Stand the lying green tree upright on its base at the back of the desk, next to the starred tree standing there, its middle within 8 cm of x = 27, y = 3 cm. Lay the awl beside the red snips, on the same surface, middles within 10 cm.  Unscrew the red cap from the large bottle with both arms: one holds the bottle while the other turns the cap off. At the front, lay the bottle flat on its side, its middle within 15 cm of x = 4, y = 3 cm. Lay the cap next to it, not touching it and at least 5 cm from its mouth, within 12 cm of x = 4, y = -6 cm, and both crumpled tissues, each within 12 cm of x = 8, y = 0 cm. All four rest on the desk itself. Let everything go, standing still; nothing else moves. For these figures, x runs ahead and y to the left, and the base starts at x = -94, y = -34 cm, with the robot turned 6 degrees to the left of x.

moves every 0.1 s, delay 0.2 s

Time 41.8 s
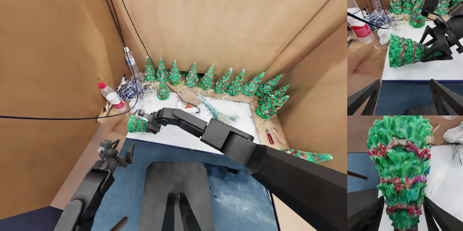C561 R462632306437578501510507599061e565589279 L445615278514547587599500484077e427579161

R509486518513489490490
R508486517513489491490
R507487517513489491490
R507488516513489490490
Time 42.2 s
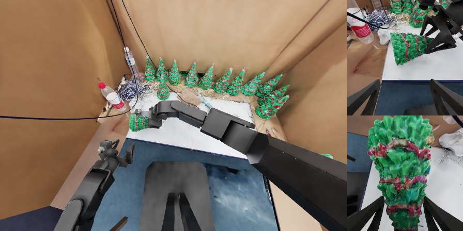C561 R466628312449586506494489599061e564581287 L445615278514547587599500484077e427579161

R508488517513489490490
R506487517512489490490
R504487517512489490490
R502486516513488491490
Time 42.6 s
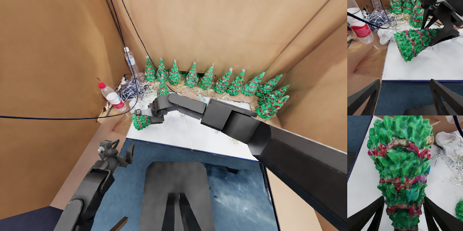C561 R470626317461591513475476594061e563573294 L445615278514547587599500484077e427579161

R502486515513488491490
R503487515512489490490
R502486515512489490490
R501486515513489490490
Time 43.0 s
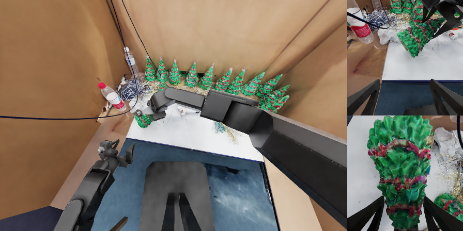C561 R473622323472593523456466583061e561565300 L445615278514547587599500484077e427579161

R503487515513489490490
R503488515512489490490
R502488515512488490490
R502487515512488491490
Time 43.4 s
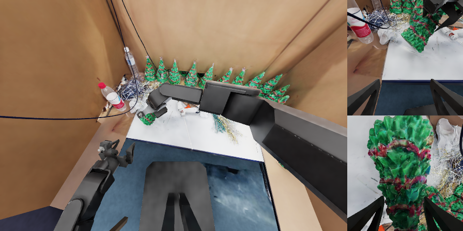C561 R476619329482592536438461569061e558557304 L445615278514547587599500484077e427579161

R502488515512489491490
R503487515513489490490
R501487513513488490490
R501485513512488491490
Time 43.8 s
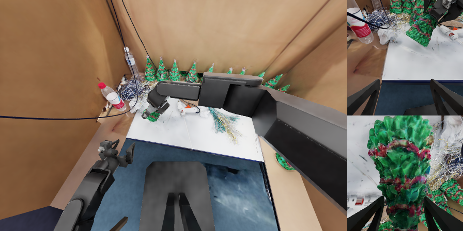C561 R479617335490587549423462551061e555550307 L445615278514547587599500484077e427579161

R501485512512488491490
R500484512512488490490
R499484510512487490490
R499484511513487491490
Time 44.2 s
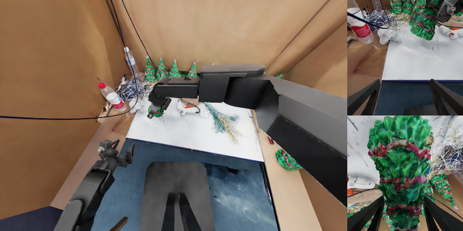C561 R482614341494579561411468533061e552543310 L445615278514547587599500484077e427579161

R501484511512487490490
R502486511512487490490
R500485511512487490490e494485502
R501489510512488490490
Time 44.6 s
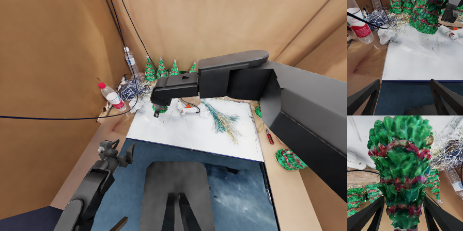C561 R485609347494568573403479513061e550536311 L445615278514547587599500484077e427579161

R500493509512488491490
R500502509511489491490
R500509508509490492490
R498516504505494495490
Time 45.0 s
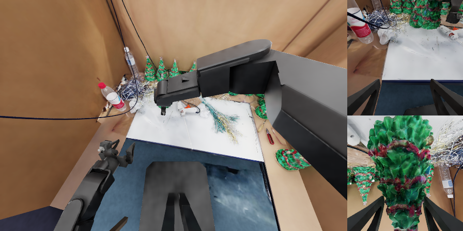C561 R487608352491557582400492495061e547533311 L445615278514547587599500484077e427579161

R500516504503498497490e498519496
R499514503e502522496
R499516497
R501510501
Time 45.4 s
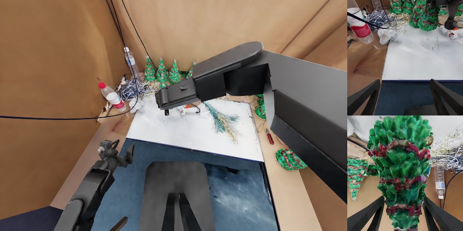C561 R486615353488553584401498487061e545536311 L445615278514547587599500484077e427579161

R500503505
R499504504e504512497
R498505501e504514497
R500509497
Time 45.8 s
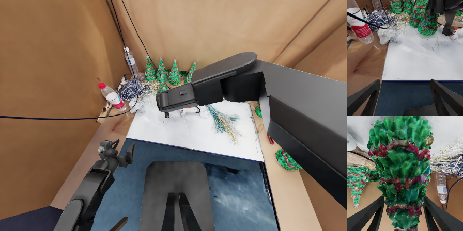C561 R486617354488552585401499487061e545541309 L445615278514547587599500484077e427579161

R501506500
R501501504
R502500504
Re504505499
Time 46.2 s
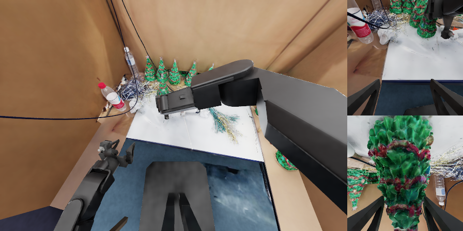C561 R486621353489554584401498488061e545544309 L445615278514547587599500484077e427579161

Re504505499
hold
hold
R501498501
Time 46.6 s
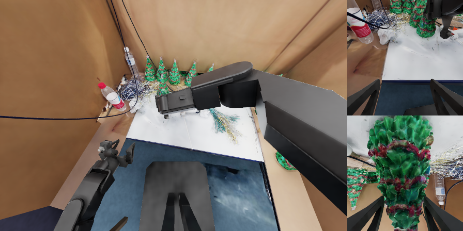C561 R486621353488553584401498487061e545545308 L445615278514547587599500484077e427579161

R501499501
R502500500
R502500500500500500539
R502499501501500500540
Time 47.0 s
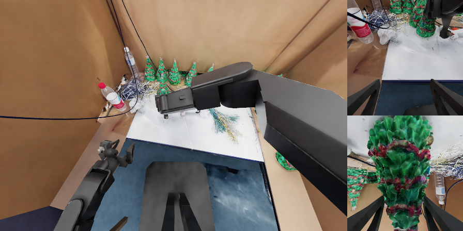C561 R485621353488553584401497488061e545545308 L445615278514547587599500484077e427579161

R502499501501500500530
R501500500500499500509
hold
hold
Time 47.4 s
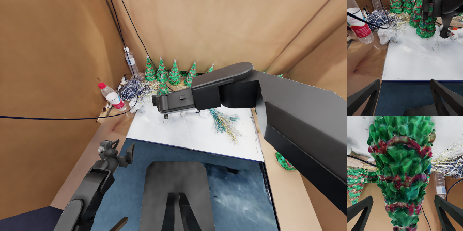C561 R486620353488552585401497488099e546545308 L445615278514547587599500484077e427579161

hold
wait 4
R501497497
R501493495
R500485488
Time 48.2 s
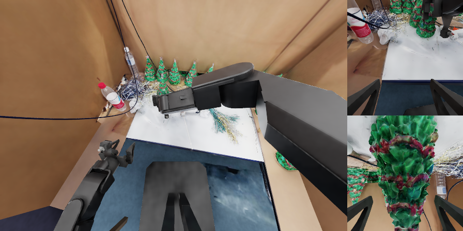C561 R486620353488552584401497488099e547545308 L445615278514547587599500484077e427579161

R499478483
R502472479497502504500
R506471476495504506500
R515479478491509509500
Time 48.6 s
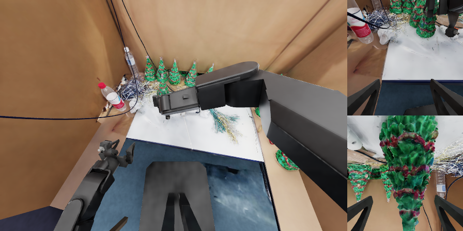C561 R489614348491552585401499490099e552545309 L445615278514547587599500484077e427579161

R523488480488512512500
R530503484485516515492
R535510490484519515492
R536512494484520514491
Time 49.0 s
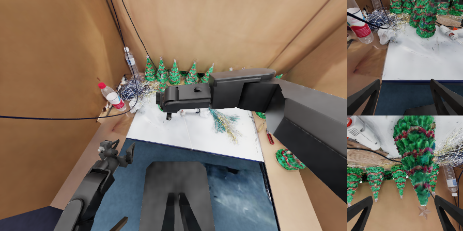C561 R499609342496563578401485508096e566550307 L445615278514547587599500484077e427579161

R535512495484520514500e536511487
R536511496484521514493e534505488
R539510500485521511500
R539510500485522512494
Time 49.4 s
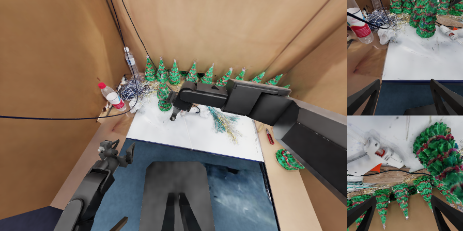C561 R513614339502579561412473539085e581557300 L445615278514547587599500484077e427579161

R538514496484522511500
R539512496483522511494
R538510499484523511495e528498486
R540510499484523510495e527496487
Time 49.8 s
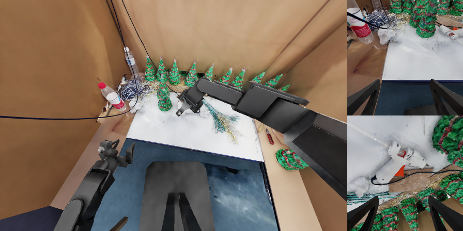C561 R527619337502592540432472568077e593559295 L445615278514547587599500484077e427579161

R542510499484522509500
R540509498483522510500
R540511496483522510500
R537511498485520508500
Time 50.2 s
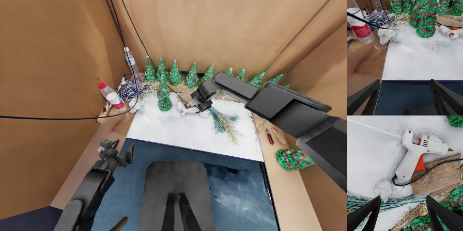C561 R541622335496598517459483590073e603559289 L445615278514547587599500484077e427579161

R533510498486518507500
R521507498490513506500
R515505500494509504500
R506502498496505503500
